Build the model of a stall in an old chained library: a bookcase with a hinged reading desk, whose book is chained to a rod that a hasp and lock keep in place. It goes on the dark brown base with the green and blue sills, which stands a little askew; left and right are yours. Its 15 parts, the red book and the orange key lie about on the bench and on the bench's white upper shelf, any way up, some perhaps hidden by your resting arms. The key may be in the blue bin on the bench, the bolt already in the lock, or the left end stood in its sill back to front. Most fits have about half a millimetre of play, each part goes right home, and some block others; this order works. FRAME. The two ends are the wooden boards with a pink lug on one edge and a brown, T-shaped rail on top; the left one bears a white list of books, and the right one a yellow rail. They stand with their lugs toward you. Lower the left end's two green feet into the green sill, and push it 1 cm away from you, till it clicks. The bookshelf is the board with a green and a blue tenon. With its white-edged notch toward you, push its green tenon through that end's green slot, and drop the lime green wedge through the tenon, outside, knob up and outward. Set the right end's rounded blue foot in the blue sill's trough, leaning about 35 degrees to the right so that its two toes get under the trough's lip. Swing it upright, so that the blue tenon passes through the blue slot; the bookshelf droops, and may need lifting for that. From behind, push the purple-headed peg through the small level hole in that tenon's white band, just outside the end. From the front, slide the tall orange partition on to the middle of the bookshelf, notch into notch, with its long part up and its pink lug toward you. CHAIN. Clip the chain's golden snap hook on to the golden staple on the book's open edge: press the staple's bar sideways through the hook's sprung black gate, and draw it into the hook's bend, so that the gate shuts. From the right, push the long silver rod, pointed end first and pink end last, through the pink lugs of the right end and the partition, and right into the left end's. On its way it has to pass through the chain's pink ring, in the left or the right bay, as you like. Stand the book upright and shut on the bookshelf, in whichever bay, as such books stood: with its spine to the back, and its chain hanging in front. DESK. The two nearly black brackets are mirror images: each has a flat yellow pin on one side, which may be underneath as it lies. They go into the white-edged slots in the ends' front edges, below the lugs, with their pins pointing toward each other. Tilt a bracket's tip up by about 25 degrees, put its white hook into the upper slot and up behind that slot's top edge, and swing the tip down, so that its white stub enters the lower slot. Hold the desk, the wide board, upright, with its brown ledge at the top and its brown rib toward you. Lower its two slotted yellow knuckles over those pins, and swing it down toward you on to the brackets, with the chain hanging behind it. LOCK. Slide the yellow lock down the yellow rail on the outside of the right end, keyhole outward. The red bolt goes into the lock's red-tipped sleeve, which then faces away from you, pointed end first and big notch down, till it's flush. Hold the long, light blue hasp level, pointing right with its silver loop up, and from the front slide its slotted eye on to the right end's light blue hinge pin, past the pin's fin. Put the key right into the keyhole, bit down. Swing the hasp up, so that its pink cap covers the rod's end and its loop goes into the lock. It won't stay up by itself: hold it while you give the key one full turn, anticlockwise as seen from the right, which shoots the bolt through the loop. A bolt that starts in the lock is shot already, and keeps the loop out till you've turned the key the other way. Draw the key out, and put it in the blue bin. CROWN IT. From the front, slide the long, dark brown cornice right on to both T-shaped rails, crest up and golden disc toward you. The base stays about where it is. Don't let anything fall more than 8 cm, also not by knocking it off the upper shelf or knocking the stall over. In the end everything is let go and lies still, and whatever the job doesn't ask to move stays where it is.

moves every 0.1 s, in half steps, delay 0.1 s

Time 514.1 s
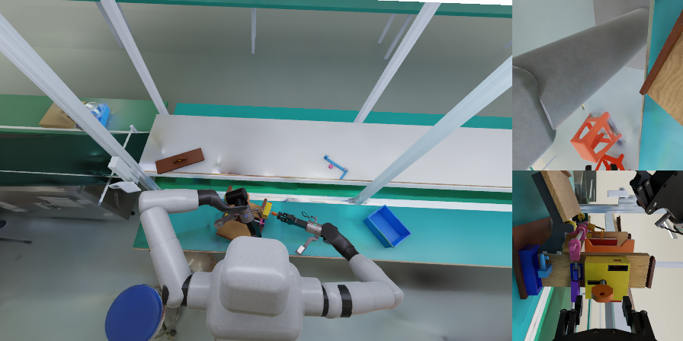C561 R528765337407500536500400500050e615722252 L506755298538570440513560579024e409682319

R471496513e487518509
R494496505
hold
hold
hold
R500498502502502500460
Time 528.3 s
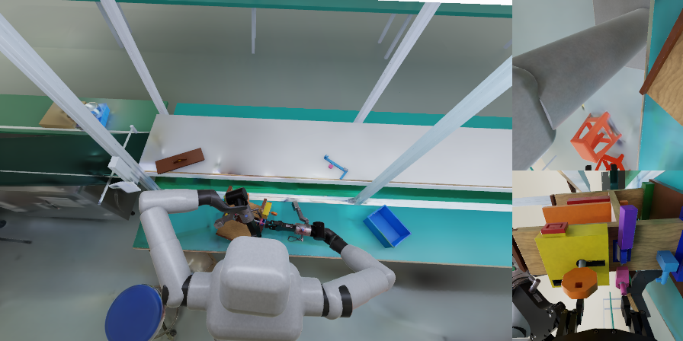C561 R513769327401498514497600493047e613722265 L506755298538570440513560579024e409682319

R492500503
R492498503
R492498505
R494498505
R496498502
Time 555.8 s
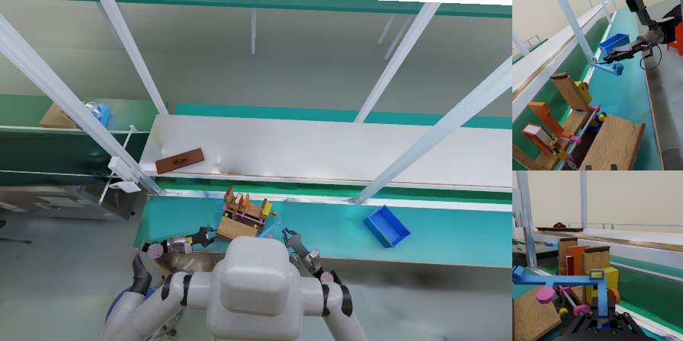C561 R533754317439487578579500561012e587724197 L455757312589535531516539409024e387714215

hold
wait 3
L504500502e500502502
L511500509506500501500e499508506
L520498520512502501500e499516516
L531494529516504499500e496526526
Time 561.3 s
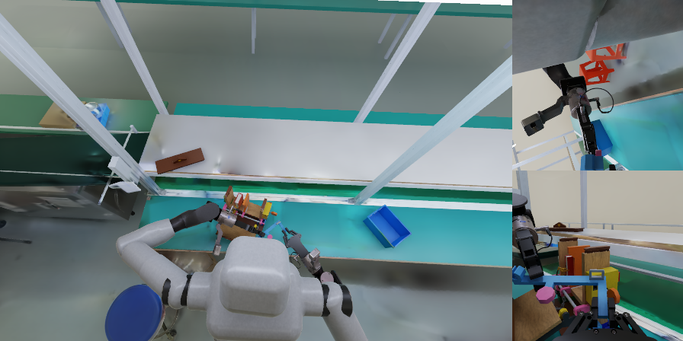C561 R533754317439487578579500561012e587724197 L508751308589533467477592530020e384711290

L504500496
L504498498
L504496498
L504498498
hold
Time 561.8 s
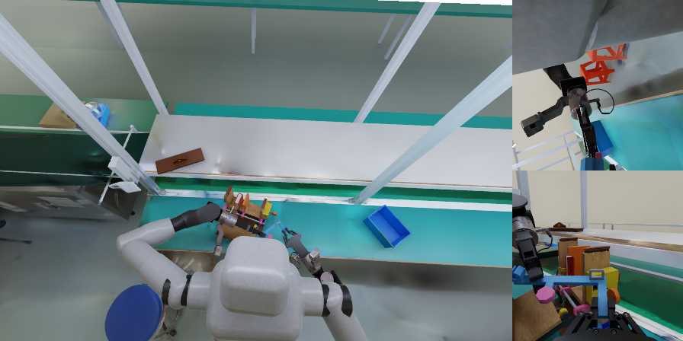C561 R533754317439487578579500561012e587724197 L509751308589533467477593530020e384710291

hold
L502500498502500502480
L506502497502500502480
L504500498500500500490
L502500498500500500494
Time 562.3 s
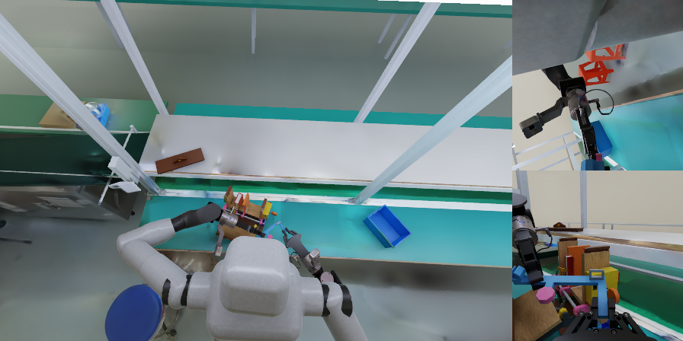C561 R534754317439487578579500561012e587724197 L510751307588534467476592531006e384710291

L502500500500500500494
L502500500500500500494
hold
hold
R500500500500500500520
R500500500500500500520
R500500500500500500515
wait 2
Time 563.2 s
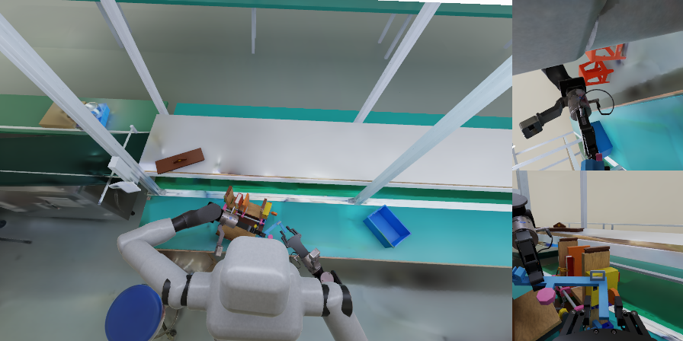C561 R533754317439487578579500561030e587723197 L510751307588534467476592531006e385711291

hold
R515506483e505486494
R542512448e516456481
R549516440e520448478
R527514466e511470489
R507506491
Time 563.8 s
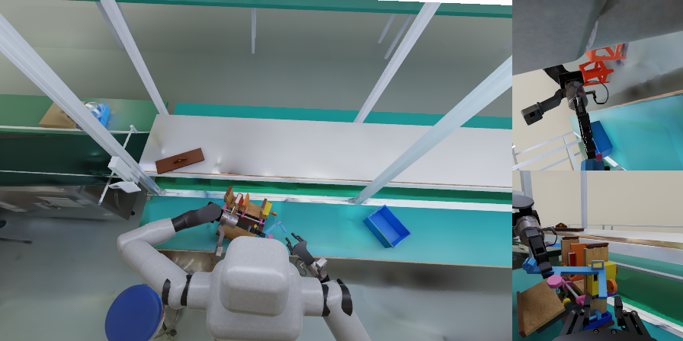C561 R540755308440486578579501561030e590718194 L510751307588534467476592531006e385711291

hold
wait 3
R506504501498500498500e504498502
R517514507494500495500e508494501
R531526511487498489500e512490503
R547534514481498486500e516486503
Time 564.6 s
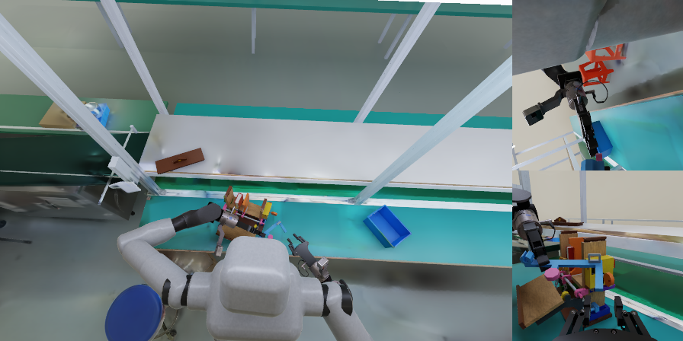C561 R542757309439491579579501561030e591716194 L510751307588534467476592531006e385711291

R564540517474498482500e520480504
R574540518472498478500e525476506
R582534517470500479500e529474508
R588528514468500481500e529472510
R589518512468500481500e529472512
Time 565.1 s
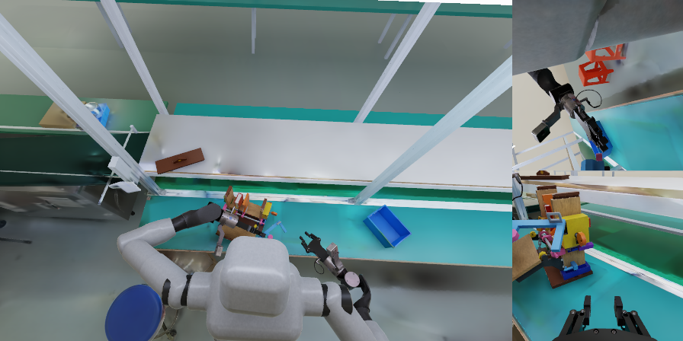C561 R560768313439522576579504562030e597711196 L510751307588534467476592531006e385711291

R589506512468502483500e529472514
R583494511469502485500e529472516
R573486510471502486500e527474516
R563476509475502490500e525476516
R551472506477502492500e523476516
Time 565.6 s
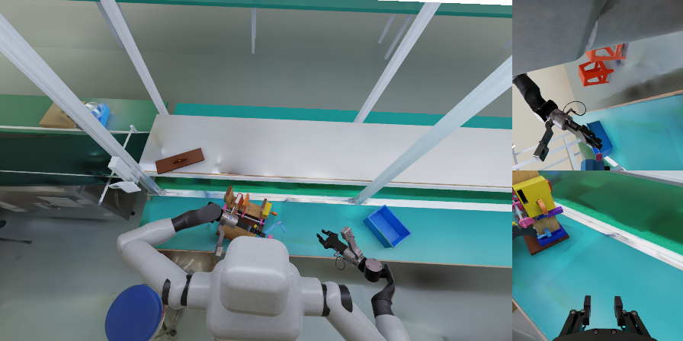C561 R581768315445551566581512558030e604704199 L510751307588534467476592531006e385711291

R541472505479502494500e519480514
R528472504486500497500e515484513
R520478502490500497500e511488509
R512488501494502499500e506492505
R504494502e502496502
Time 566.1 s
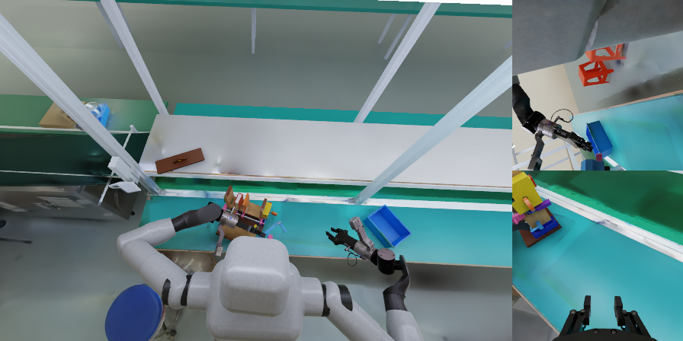C561 R590762316448562559582518554030e608700202 L510751307588534467476592531006e385710292

hold
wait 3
L506494499502504498494e505500508
L522482498510512497494e519494530
L540470497520524498494e537484559
L552460495530534499494e555468582
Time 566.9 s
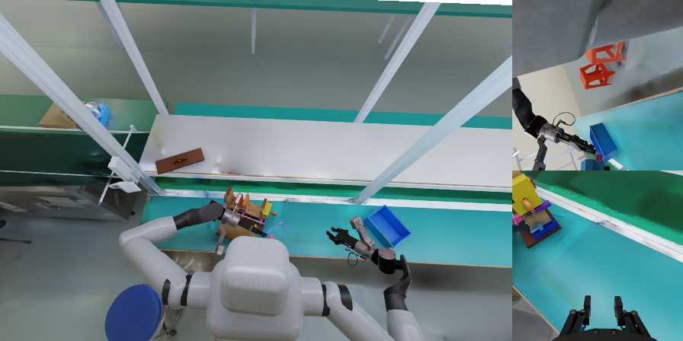C561 R590762316448562559582518554030e608699203 L513749307587534464479591537006e388709296

L554460495537540505494e570448590
L549466492539544511494e578430590
L540476495541542512494e579416579
L528486500537536515494e571414560
L516492503531526515494e560426539
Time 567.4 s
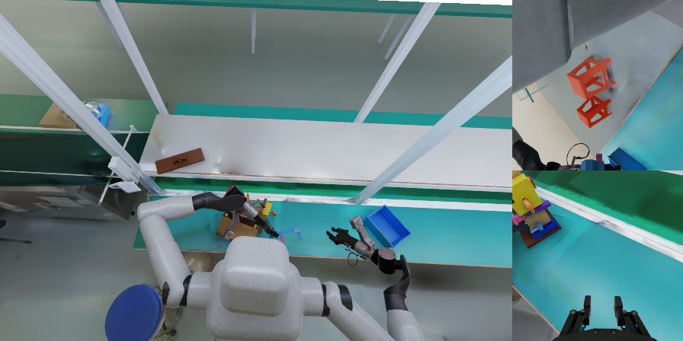C561 R590762316448562559582518554030e608699203 L524741305568554450493573568006e404695315

L508496505521516512494e538450521
L502500504508506505494e517478509
hold
hold
hold
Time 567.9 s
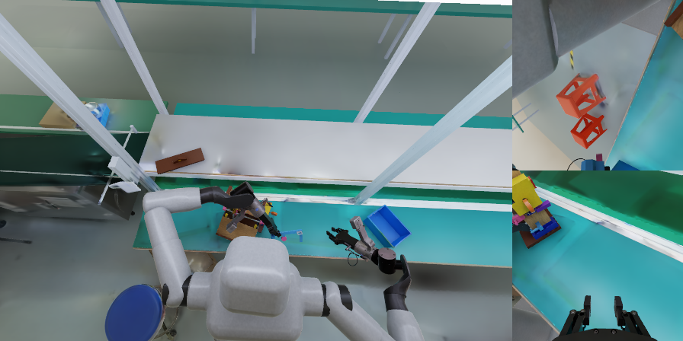C561 R590762316448562559582518554030e608699203 L525740305559564451495564577006e411686320

hold
R498498502502498498500e502500502
R495490506508494497500e502500502
R487478515518486494500e502500504
R480468520523480492500e505502506
R472460523531476489500e505502508
R464452521537470487500e505502508
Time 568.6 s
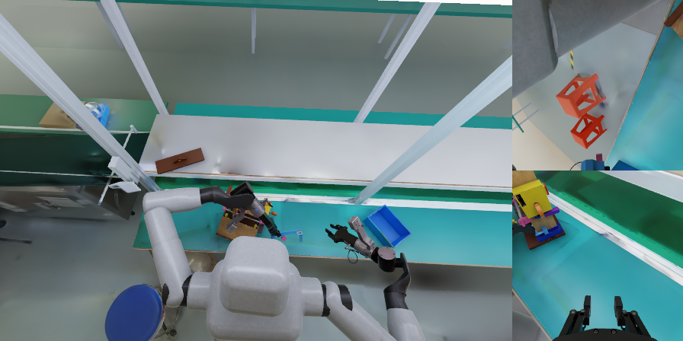C561 R587757320444556561576505565030e609699204 L525740305559564451495564577006e411686320

R455448516539466485500e507502509
R451446510543462484500e507502509
R446446499545458484500e507504511
R445450489543456484500e507504511
R444456479543454482500e507502511
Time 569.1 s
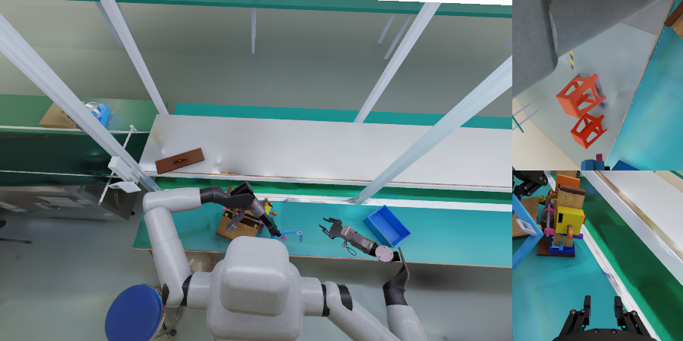C561 R575743321430541558548467581030e611700206 L525740305559564451495564577006e411686320

R445464473543454482500e507502511
R449472466539456483500e507502511
R457480462535458485500e507502509
R462486461531462485500e505502510
R471492464527468486500e505502508
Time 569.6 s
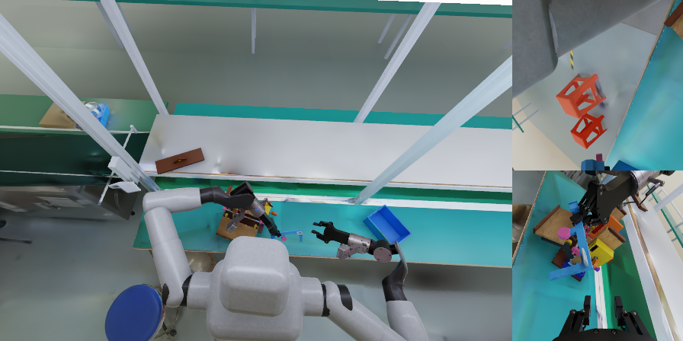C561 R562735313416535540508434575030e612700209 L525740305559564451495564577006e411686320

R477494468523472490500e505500506
R486498475515478493500e505502506
R493502487507488493500e502502504
R496502496504496498500e500500502
hold
